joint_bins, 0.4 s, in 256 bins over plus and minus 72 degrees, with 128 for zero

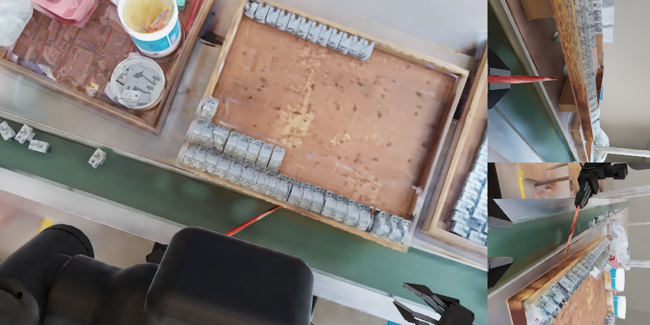R joints 47 -32 -26 -93 -28 -34 88, 133 -331 107, 23 92 -32, 97 -24 0, 31. L joints 58 9 -4 -95 -10 -49 -25, 95 78 47, 71 -68 -18, -69 -72 -2, 7. Camera 123 0 1109, 16 5 -99, 32 -95 0

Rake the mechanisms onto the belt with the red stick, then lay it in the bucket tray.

130 122 132 130 124 124 124 76 123 116 114 148 109 119 190 0
